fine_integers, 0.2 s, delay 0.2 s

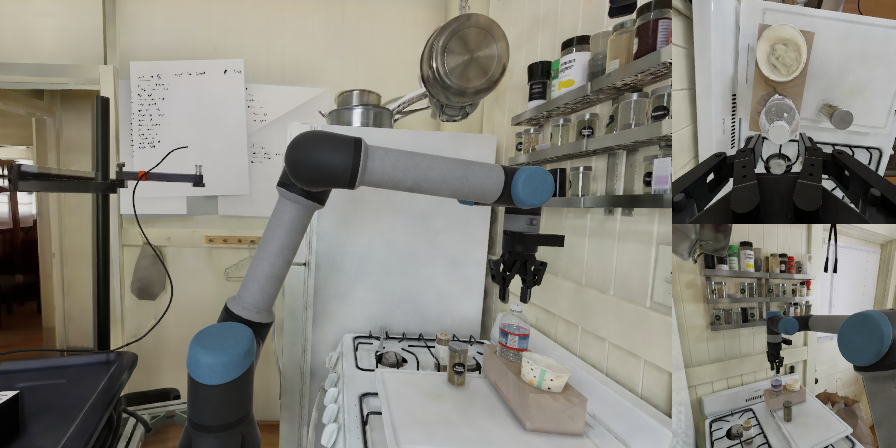R 655 50 286, 0 0 -100, -100 9 0, 43. Camera 71 -606 495, 21 97 -8, 98 -21 5
65525,4999,28588,21189,-23157,-46,4300

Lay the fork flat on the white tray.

65531,4999,31182,21170,-23136,-93,4309
